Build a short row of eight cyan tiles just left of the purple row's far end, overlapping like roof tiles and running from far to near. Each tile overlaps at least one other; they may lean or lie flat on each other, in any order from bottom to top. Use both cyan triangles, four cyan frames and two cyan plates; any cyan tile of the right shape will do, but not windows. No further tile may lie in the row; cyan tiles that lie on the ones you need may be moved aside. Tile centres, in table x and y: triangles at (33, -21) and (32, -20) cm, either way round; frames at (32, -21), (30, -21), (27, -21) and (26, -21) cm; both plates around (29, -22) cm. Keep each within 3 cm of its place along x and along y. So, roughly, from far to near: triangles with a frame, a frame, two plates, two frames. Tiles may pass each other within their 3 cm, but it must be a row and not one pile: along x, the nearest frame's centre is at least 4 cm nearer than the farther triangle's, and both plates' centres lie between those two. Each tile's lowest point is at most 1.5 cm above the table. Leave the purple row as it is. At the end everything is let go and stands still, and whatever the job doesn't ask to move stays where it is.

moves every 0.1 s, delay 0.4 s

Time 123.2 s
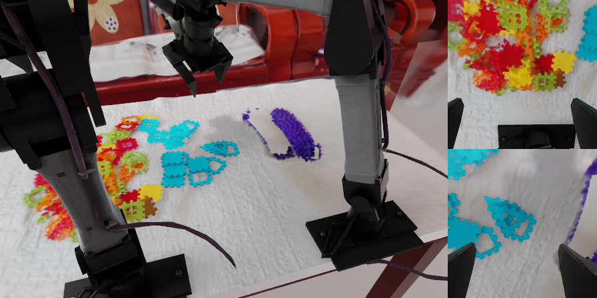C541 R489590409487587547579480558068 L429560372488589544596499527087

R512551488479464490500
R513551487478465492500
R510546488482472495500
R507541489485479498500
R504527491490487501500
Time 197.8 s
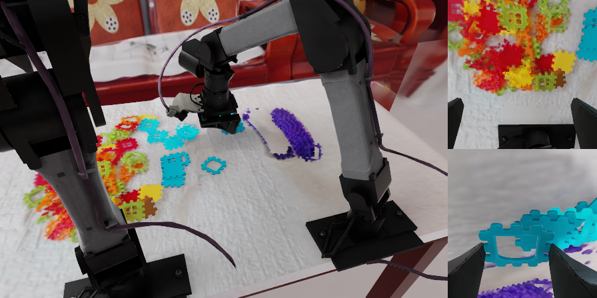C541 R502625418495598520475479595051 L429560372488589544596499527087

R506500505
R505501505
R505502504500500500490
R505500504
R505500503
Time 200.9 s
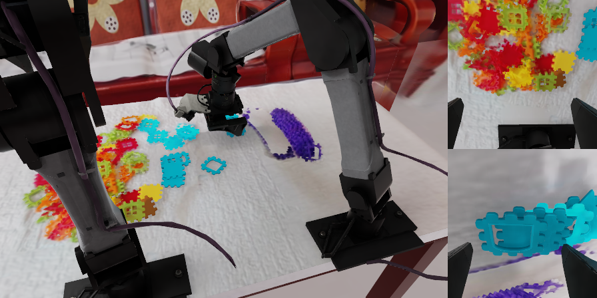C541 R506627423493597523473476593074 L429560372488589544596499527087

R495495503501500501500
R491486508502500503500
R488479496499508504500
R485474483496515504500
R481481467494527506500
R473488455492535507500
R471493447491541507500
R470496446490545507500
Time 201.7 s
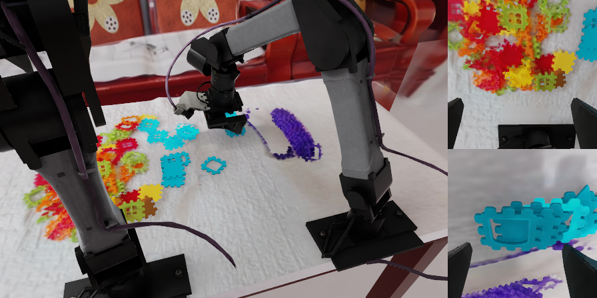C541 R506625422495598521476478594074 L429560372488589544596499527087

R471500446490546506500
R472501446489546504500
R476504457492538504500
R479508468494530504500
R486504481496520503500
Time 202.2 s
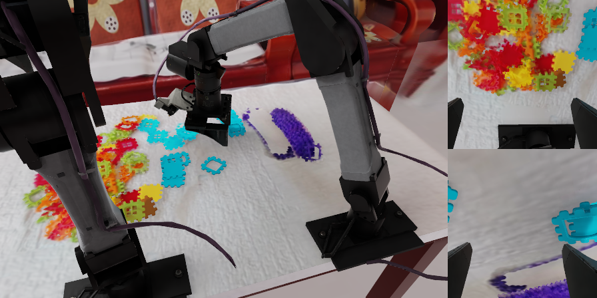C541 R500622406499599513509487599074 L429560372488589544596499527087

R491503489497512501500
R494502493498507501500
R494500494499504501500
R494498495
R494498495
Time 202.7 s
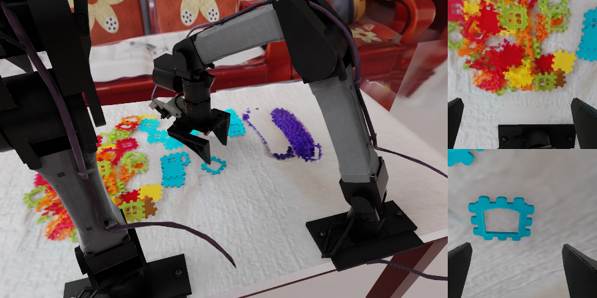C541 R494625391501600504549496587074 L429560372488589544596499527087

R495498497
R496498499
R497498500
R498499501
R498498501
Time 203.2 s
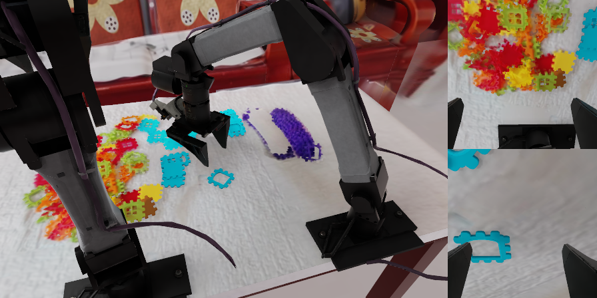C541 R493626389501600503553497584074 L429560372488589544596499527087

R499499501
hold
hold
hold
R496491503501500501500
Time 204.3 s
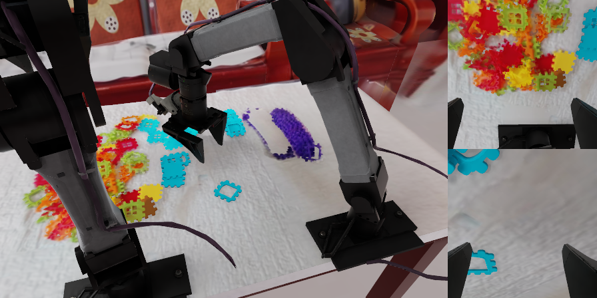C541 R490623390498600504554498584074 L429560372488589544596499527087

R518512466
R512509485
R509502493
R504496498
R504495499
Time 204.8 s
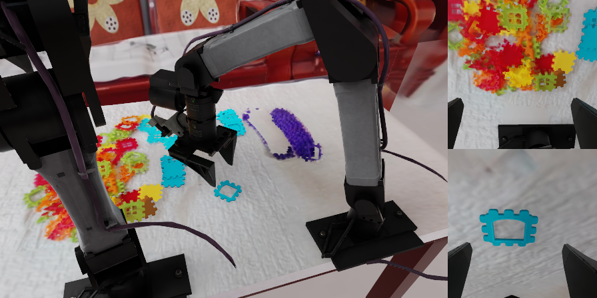C541 R497624370500600502549498587074 L429560372488589544596499527087

R504495499
R504495499
R503496499
R502498500
hold
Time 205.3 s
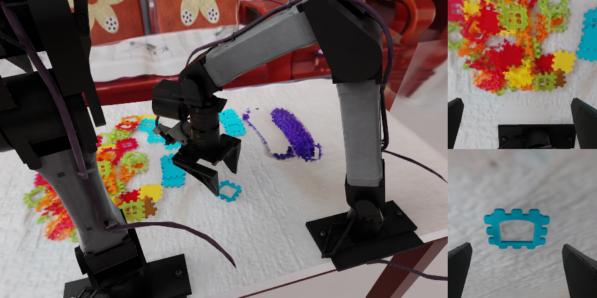C541 R499627368502600501551498586074 L429560372488589544596499527087

hold
hold
hold
R501506500499499500500
R501510499
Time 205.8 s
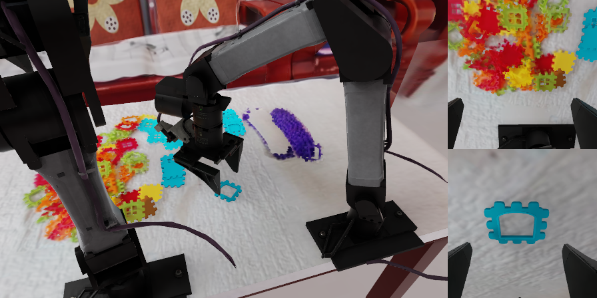C541 R500625368500600502551499586074 L429560372488589544596499527087

R502512498
R503509498
R502509498
R501510499
R501512499
R502511498
R503511498
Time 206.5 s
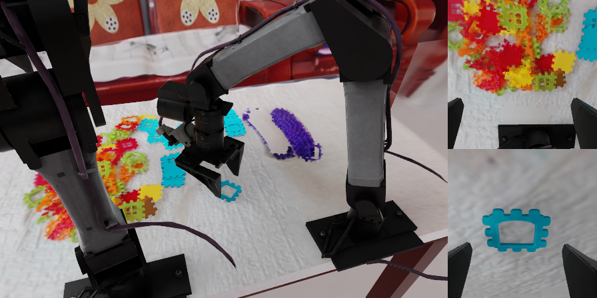C541 R500628367499600502551499586074 L429560372488589544596499527087

R502512498
R502511498498500498500
R503510498498500497500
R503509498498500497500
R503508498498500497500
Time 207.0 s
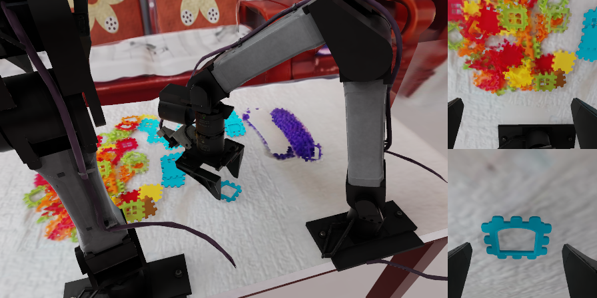C541 R500630367497600503551499586074 L429560372488589544596499527087

R503508498498500497500
R503508499498500497500
R503508499498500497500
R502506499
R501502500
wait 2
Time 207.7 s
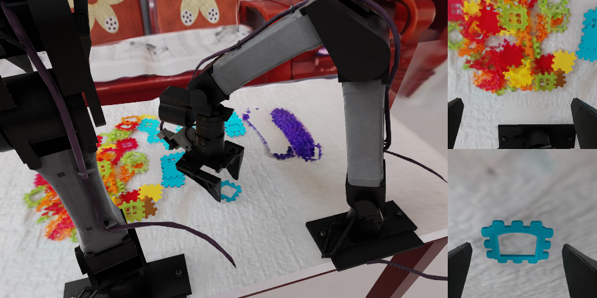C541 R500631367498600502551500586074 L429560372488589544596499527087

R500500500500500500460
R500500500500500500460
R500500501500500500460
R500501501500500500460
R500500501500500500460
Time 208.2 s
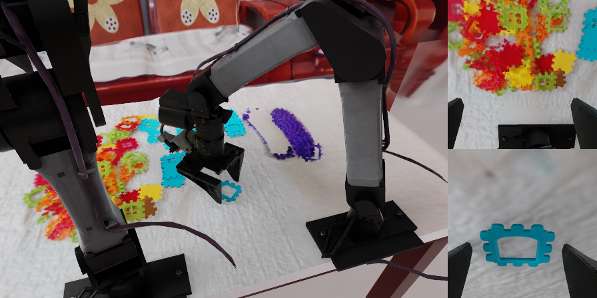C541 R501632367499600501551500586066 L429560372488589544596499527087

R500500500500499500460
R495492502501499501490
R489484504501499503490
R492475516503504503490
R495469527504509504490
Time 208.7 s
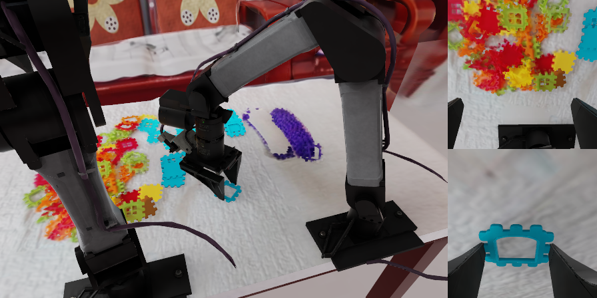C541 R501632367499600501551500586051 L429560372488589544596499527087

R499474538505514504490
R500479546507517505490
R499483540507515505490
R501486541508515504490
R502487544508516504490
R502488541508515503490
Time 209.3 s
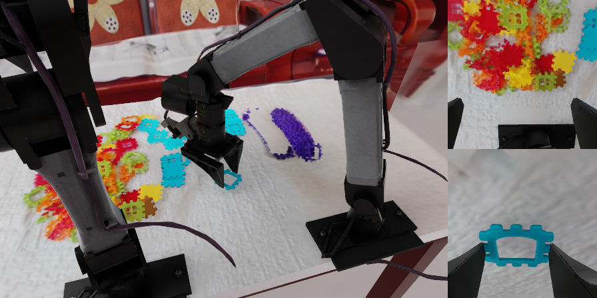C541 R501627374499600501559500581051 L429560372488589544596499527087

R502490545508516503490
R502492547508517503490
R501492543508516503490
R503491545508516503490
R503490548509517503490
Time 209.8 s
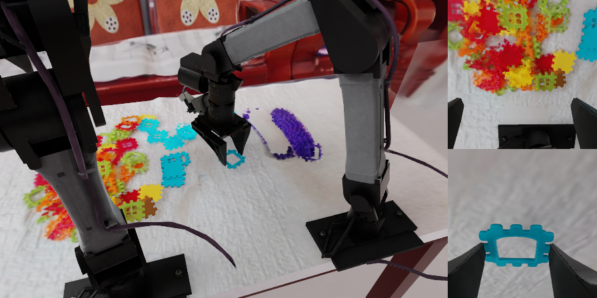C541 R504625388496600506574499567051 L429560372488589544596499527087

R502491545508516503490
R503492542508515503490
R501492538508513503490
R501492535507512503490
R501491532507511502490
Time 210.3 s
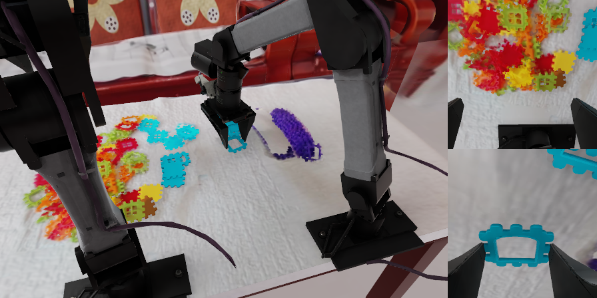C541 R506625403495599511587499550051 L429560372488589544596499527087

R500492527506509502490
R499494523506507501490
R499497520506506501490
R499498519505505501490
R500498518505505500490
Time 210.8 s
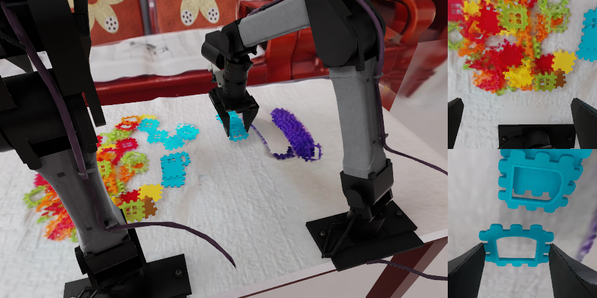C541 R508625413494599516593500536051 L429560372488589544596499527087

R501499518505504500490
R499498519505504501490
R499496517505504500490
R499495514505503500490
R498493513505502500490
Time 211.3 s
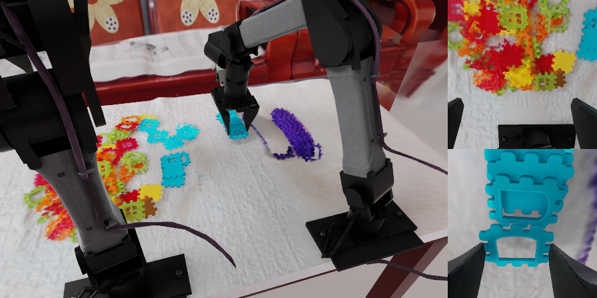C541 R508627417494598517595501531051 L429560372488589544596499527087

R498492512505502500490
R499492512505502500490
R499492512505502500490
R499493510504502500490
R500495507503501500490
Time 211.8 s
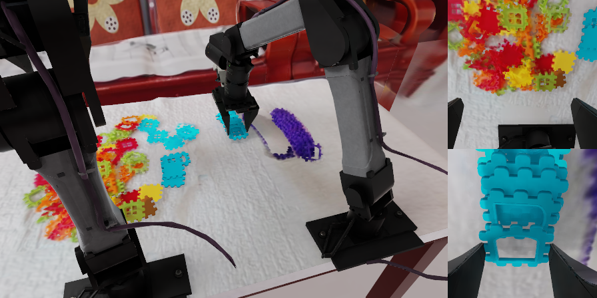C541 R508628418494598517596501529051 L429560372488589544596499527087

R500497503
hold
hold
hold
hold
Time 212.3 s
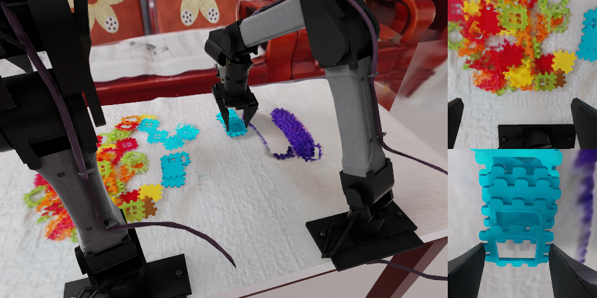C541 R508626421494598521596500528051 L429560372488589544596499527087

hold
R501503497499500500490
R504508494498500499490
R502508497499500500490
R500508498
R502508496498500499524
R503508495498500499524
R503508495498500499521
R503508494497500498500
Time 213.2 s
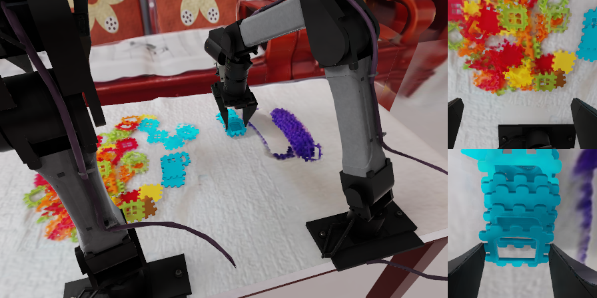C541 R507626422493597523596500528051 L429560372488589544596499527087

R504509493497500498500
R504509493497500498500
R504508493497500498500
R500500499499500500500
R495491505501499501500
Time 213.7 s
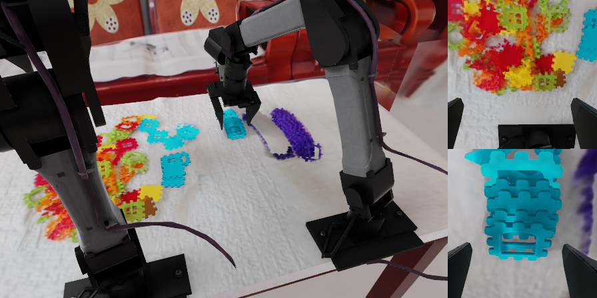C541 R507626423492597524596501528074 L429560372488589544596499527087

R495471509506499503513
R494453514510499505513
R493435524518499508507
R492419534525498511500
R492419535526498511500
R495429531523498510500
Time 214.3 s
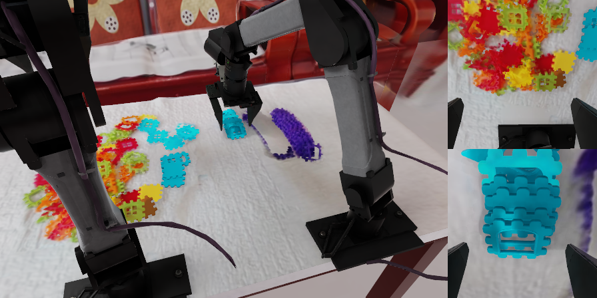C541 R507626423493597523596500527083 L429560372488589544596499527087

R498452519515498505500
R500468511510498503500
R499475508507498502500
R499476507507498503500
R498475507507498503500
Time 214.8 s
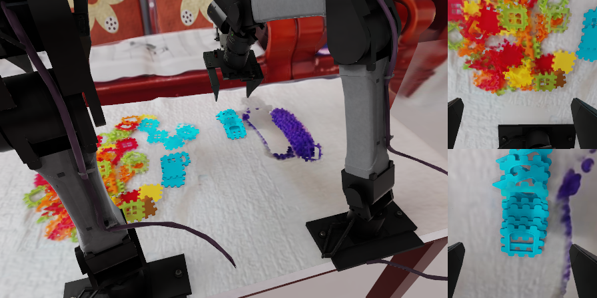C541 R504607431484589543596504528086 L429560372488589544596499527087

R499476506507499503500
R499477506506499503500
R499482505505499502500
R499490503
hold
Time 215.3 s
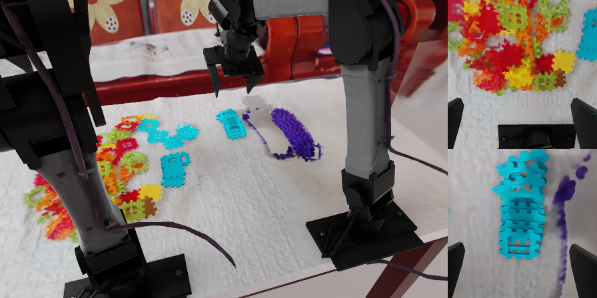C541 R505605432483588545596503529086 L429560372488589544596499527087

R500502499
R499503499
R499502499
R499503499
R500502499
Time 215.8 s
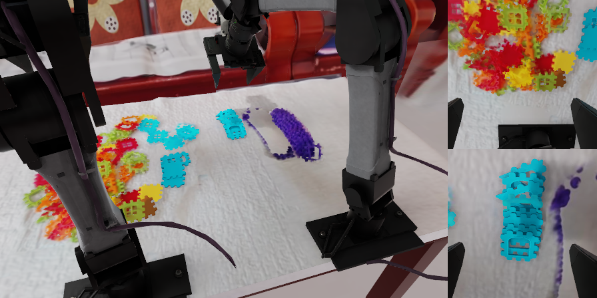C541 R504599434481585550595504531086 L429560372488589544596499527087

R500503500
R500502500
R500502500
R500502499
R500502500
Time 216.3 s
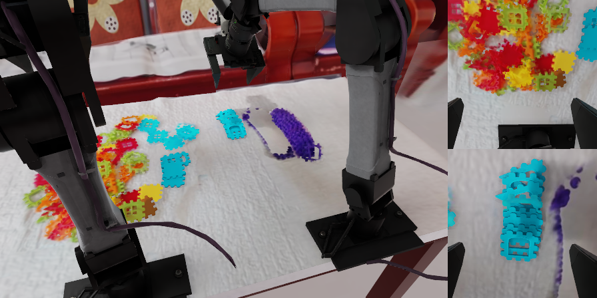C541 R504599434481585550595504531086 L429560372488589544596499527087

R500502500
R500502500
R500502500
R500502500
R500502500
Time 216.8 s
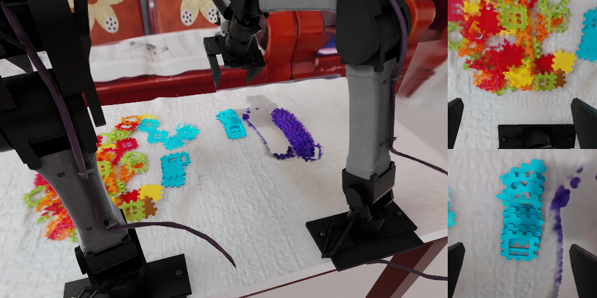C541 R504599434481585550595504531086 L429560372488589544596499527087

R500502499
R500502499
R500502500
R500502500
done
